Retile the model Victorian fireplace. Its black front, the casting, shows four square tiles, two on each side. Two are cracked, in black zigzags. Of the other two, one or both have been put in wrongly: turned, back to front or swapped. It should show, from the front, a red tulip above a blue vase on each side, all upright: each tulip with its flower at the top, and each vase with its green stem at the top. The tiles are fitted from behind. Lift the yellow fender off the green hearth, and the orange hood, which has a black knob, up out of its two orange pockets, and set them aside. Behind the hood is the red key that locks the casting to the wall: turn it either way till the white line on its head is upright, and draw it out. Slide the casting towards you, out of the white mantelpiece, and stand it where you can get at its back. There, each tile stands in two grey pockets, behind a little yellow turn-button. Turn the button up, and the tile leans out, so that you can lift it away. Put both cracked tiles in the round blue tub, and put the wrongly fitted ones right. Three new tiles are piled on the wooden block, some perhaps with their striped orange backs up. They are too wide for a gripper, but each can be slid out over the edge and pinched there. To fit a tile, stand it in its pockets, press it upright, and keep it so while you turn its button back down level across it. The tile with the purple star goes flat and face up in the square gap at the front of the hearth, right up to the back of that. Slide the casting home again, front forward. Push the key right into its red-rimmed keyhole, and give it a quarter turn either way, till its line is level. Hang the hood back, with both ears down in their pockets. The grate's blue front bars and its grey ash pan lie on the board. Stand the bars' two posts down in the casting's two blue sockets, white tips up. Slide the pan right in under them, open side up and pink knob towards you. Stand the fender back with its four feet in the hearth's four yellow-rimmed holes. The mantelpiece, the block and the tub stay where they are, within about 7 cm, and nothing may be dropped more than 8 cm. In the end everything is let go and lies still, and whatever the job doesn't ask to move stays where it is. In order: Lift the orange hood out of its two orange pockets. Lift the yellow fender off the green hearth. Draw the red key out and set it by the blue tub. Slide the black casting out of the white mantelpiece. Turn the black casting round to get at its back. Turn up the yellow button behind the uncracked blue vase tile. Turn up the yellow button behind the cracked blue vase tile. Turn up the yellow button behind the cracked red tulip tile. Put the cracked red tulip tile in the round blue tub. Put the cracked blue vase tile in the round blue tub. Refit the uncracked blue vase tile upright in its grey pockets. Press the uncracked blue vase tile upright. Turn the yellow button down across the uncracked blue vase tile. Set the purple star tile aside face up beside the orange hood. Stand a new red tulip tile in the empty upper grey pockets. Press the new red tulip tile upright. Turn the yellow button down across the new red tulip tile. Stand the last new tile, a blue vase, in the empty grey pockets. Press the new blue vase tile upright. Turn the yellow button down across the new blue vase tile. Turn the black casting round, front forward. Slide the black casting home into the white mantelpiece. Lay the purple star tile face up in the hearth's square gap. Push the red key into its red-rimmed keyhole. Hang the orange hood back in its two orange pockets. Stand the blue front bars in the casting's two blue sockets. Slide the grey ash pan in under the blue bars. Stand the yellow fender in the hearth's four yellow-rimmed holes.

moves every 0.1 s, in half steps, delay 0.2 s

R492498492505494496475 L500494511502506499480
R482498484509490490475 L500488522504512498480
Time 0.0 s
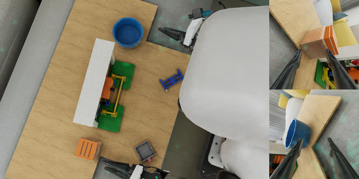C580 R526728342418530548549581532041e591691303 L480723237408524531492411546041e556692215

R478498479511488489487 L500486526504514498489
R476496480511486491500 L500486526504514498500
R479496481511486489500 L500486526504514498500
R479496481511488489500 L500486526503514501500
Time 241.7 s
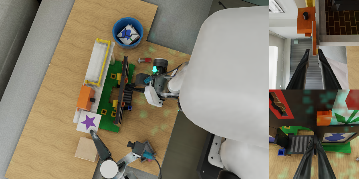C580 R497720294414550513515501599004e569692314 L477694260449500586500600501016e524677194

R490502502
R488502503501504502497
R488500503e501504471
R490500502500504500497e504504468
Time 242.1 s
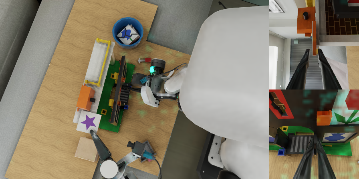C580 R495722295415550516519500598004e569693309 L477694260449500586500600501016e524677194

R496506502
R494502500
R493500503501502502497
R490498502
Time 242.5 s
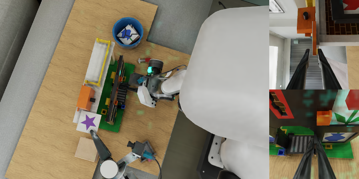C580 R493722295416551518521501598004e568693305 L477694260449500586500600501016e524677194

R492498501501502502497e497500482
R492498501e499500481
R496504502500504500497
R494502502
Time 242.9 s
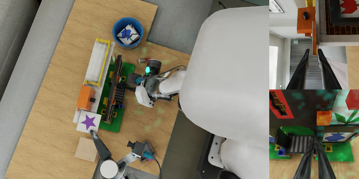C580 R492722295415550519522500598004e568693303 L477694260449500586500600501016e524677194

R492500501
R492498501501502502497
R492498501
R492498501
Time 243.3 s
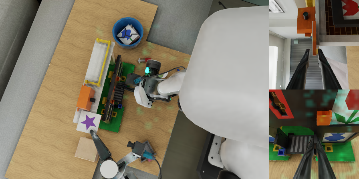C580 R491723296416550521524500597004e567693302 L477694260449500586500600501016e524677194

R494498502
hold
hold
hold
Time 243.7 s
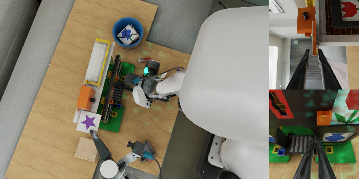C580 R491723296416550521525500597004e566693301 L477694260449500586500600501016e524677194

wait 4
R494500500499502498497
R488502503499504498497
R492502501
R492500501
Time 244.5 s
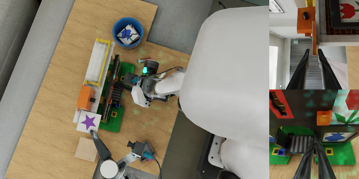C580 R489723296416550522525500597004e565693301 L477694260449500586500600501016e524677194

R490500502
R488500503
R490500502
R492500501
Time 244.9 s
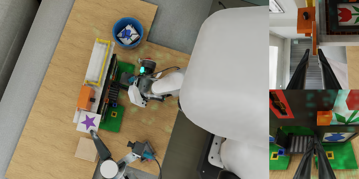C580 R487723297417551522526500597004e563692301 L477694260449500586500600501016e524677194

R492500501
R492500501
R494500500
R494500500
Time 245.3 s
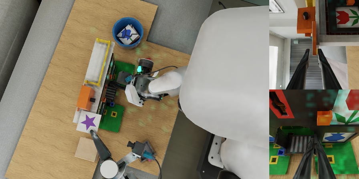C580 R486723297417550522526500597004e561691301 L477694260449500586500600501016e524677194

R494500500
R496500500
R496500500
R496500500
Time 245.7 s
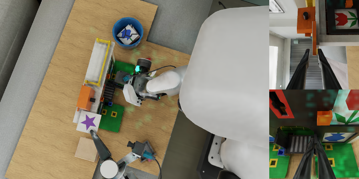C580 R484723298417550522526500597004e560691301 L477694260449500586500600501016e524677194

R496500500
R494500500
R494500500
R496500500
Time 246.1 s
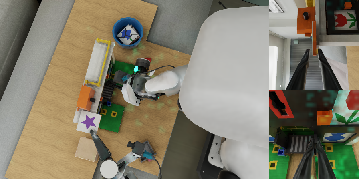C580 R483723298417550522526500597004e559691301 L477694260449500586500600501016e524677194

R496500500
R494500502
R496500502
hold
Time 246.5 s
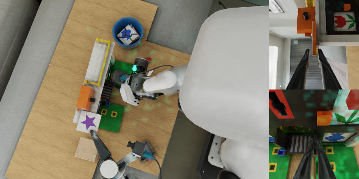C580 R482723298417550522526500597004e558690300 L477694260449500586500600501016e524677194

hold
hold
R500500500500500500516 L500500500500500500483
R500500500500500500516 L500500500500500500483
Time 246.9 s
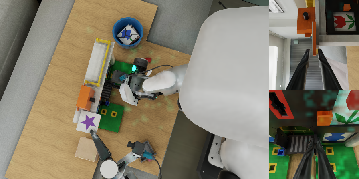C580 R482723298417551522526500597004e558690300 L477694260449500586500600501016e524677194

R500500500500500500511 L500500500500500500495
L500500500500500500495
L500500500500500500495
hold
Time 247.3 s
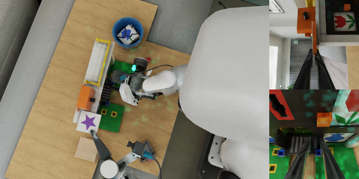C580 R482723298416550522526500597018e558690301 L477694260449500586500600501006e524677193

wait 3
R506498498 L502488499
R514494496 L504478498
R518492497 L508474492500500494495
R518492497 L512476486498502490495
R517492495 L513478486498502490495
R517494495 L512480488498502490495
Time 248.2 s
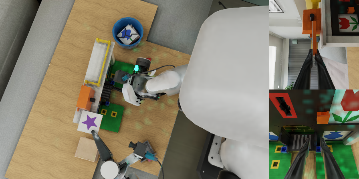C580 R484721297416550522526501597018e560691301 L478690260450502587504600500006e524674191

R519496499 L512480488498502490495
R519498503 L512480488498500490495
R518502507497498499500 L518486490499500487495
R515504511 L521490493497502484495
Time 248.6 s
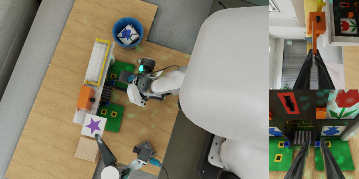C580 R487720297416550522526501597018e564692302 L481686257452507587512599498006e525670187

R516506513497498499500 L522502501496502484495
R515506511 L518510507497500488495
R515508511496498500500 L516518513497500488495
R514506512 L514520513498500490495
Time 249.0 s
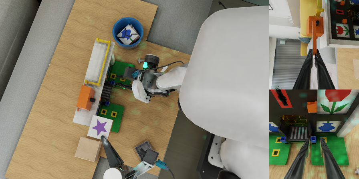C580 R490720299416550520524502597018e567693304 L485685256453513587521598496006e526666184

R514506513496498502500 L513518514499500492495
R515508511496496502500 L511520515500500494495
R518508512496496500500 L509522516500500494495
R516508513 L508522514497500493495
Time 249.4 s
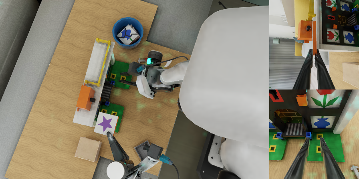C580 R493721301415550517522505597018e570693306 L488690259455519587529595494006e526669186

R516508513496498500500 L508522514498500494495
R515506509 L507520512498500494495
R515506509498498501500 L508520514498500494495
R515508509496496502500 L508520514498500494495
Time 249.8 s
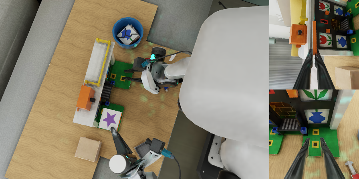C580 R496723304415551513520508598018e574693308 L490694262456523587534594493006e527673188

R518508512496496500500 L508522514500500494495
R518506512496496500500 L506522515498498494495
R515508511 L508522514498498494495
R515508511496498502500 L508522514500500494495
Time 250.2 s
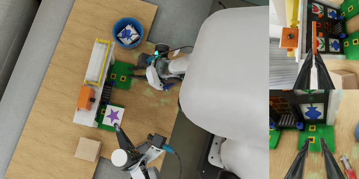C580 R499724306414550509517511598018e577693310 L492699265457526586538592491006e527676191

R517508510496496500500 L508522514498500494495
R515506511 L508518514498500494495
R513506510496498502500 L505518513498500494495
R515508509494496502500 L506520515498500494495
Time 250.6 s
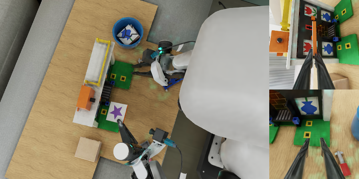C580 R502725308414550506515514598018e580693312 L494704268458529586542590490006e528679194

R518510512 L508522514498498494495
R518510512497498499500 L508522514498498494495
R517508510496496500500 L508522514500500494495
R518508512496496500500 L509522516500500494495
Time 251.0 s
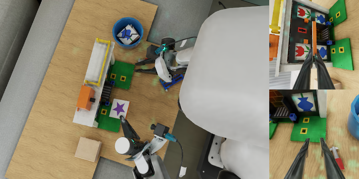C580 R505726310413549503512517598018e582692314 L495708271459533585546588489006e528682197

R518508512 L509522516498500494495
R515506509497498499500 L505518513
R515508509496496500500 L505518513498500494495
R515508511496496500500 L508520514498500494495
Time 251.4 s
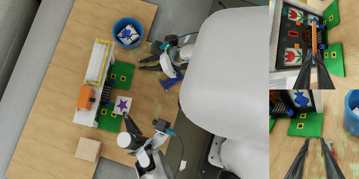C580 R508727312413549499510519598018e585691316 L497713274460536585550586487006e529684200

R518510512 L508522514500498494495
R515508511496498500500 L506520515500498494495
R515508509 L505518513498500494495
R515508509497498499500 L505516511
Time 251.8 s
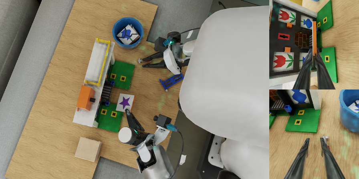C580 R510728314413548495507522597018e587690317 L499718277462539584554583486006e529686203

R514508507 L507514510498500496495
R512506508497498499500 L506512508
R511506506 L503512507500500496495
R509506507 L503510507
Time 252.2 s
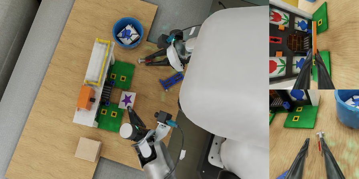C580 R512729316413548493506524597018e588690318 L500721279463541583556582485006e530688206

R508506503498498501500 L503506507
R508504503 L502506506499498498495
R509504505 L500508506
R508504503497500499500 L502508504
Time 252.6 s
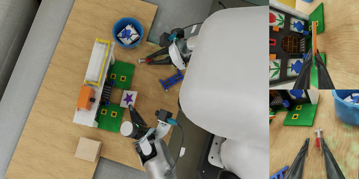C580 R514730317412547491504526597018e589689319 L501723280464542583558580485005e530689208

R508504503 L502506504
R508506503 L502506504499500498495
R506504504 L502504504
R505504502499498498500 L502502504
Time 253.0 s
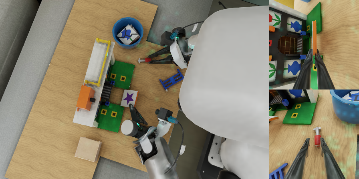C580 R515731317412547490504527596018e589689320 L502725281464543583559579485005e531689209

R505504502 L501504502
R505504502 L498504501
R505504502498500501500 L498504501
R507504501 L499504503
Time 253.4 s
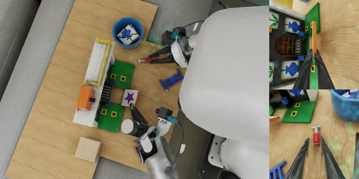C580 R516731318413547489503527596018e589688320 L502726281464544582560579484005e531689210

R507504501 L501504502
R506504500499498498500 L500504500
R504504500 L500506500
R507504501497498499500 L499506503
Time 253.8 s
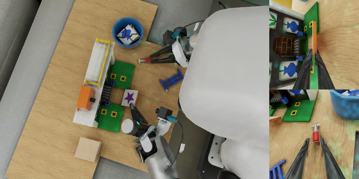C580 R516731318412547488502528596018e590688320 L502727282464544582559579484005e531690211

R507504501 L499504503
R505504502
R503502501
hold
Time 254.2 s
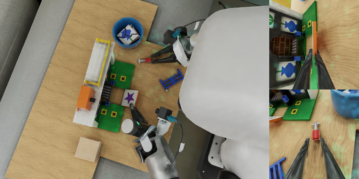C580 R517732318413547487501529596018e590688320 L502728282464544582560579484006e531690211

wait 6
R490506498 L500502500499500498514
R481512495 L500502500499500498512
R474512494 L500500500500500500508
R476508495501498502500
R488502497 L504500490490492498500
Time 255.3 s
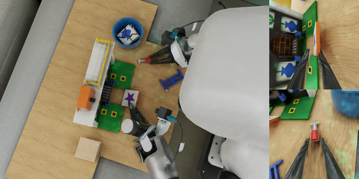C580 R515734318413548487502529596018e588689320 L502728282464543582560579485016e531690211

R495500498 L509500481483484496500
L506500484488488497500
L508504494490490496500
L512506497486488497500
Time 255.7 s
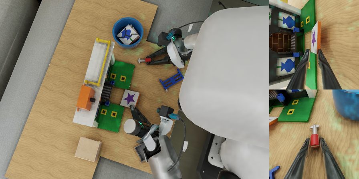C580 R513735317413547487501529596018e585690319 L503728280459549577562577483016e532690210

L511504500493492499500
L510504504497496499500
L509506507
L510506509
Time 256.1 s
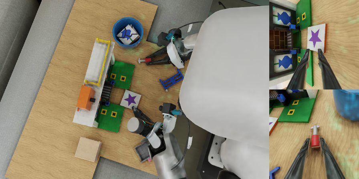C580 R513735317413547487501529596018e585690319 L504729279455555571564575482016e534691210

L507506506497498499500
L507506506
L507506506
L506504504497498499500
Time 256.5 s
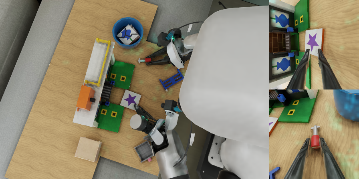C580 R513735317413547487501529596018e585690319 L506730281455556570564575482016e535691212

L506504504
L506504504
L505506502
L503504501497498499500
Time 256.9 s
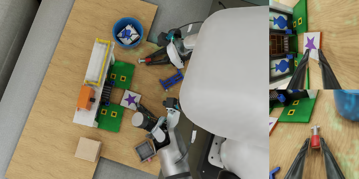C580 R513735317413547487501529596018e585690319 L507731282454557569564574482016e536692214

L503502503
L505502502
L505504502
L505506502
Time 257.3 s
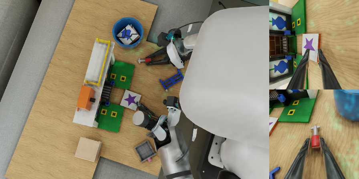C580 R513735317413547487501529596018e585690319 L508731283454557568565574482016e536692215

L503504503497498499500
L503502503
L505504502
L505504502
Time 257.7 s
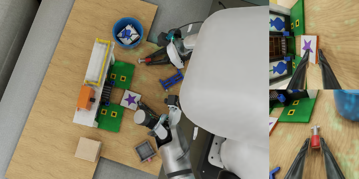C580 R513735317413547487501529596018e585690319 L508732284453558567565574482016e537692215

L505504502
hold
hold
hold
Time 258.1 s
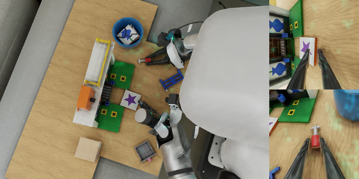C580 R513735317413547487501529596018e585690319 L509732285454558567565574481016e537693216

hold
L489500500
L481500501498498501500
L475500502
L476500504
L484498503
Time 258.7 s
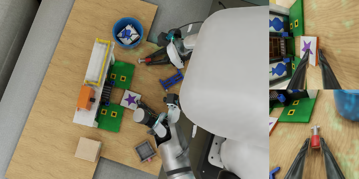C580 R513735317413547487501529596018e585690319 L507733285453559566565574481016e536692217

L486498504
L483500505
L483498505
L484498504
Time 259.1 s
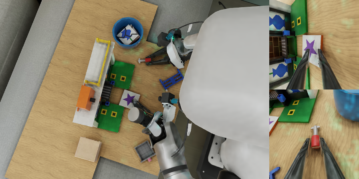C580 R513735317413547487501529596018e585690319 L504733285453559566565574481016e534692218

L486500504
L486500504
L489498505
L489498505
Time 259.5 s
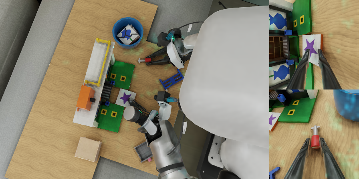C580 R513735317413547487501529596018e585690319 L501733286453559566565574481016e533692220

L488500503
L490500502
L492498501
L492498501
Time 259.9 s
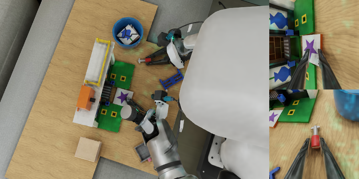C580 R513735317413547487501529596018e585690319 L499733287453559566565574481016e532692221

L492498501
L494500502
L494500502
L492498501
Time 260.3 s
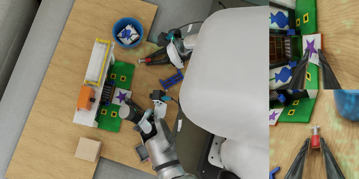C580 R513735317413547487501529596018e585690319 L498733287453559566565574481016e531691221

L490498502
L493500503
L493498503
L492498501
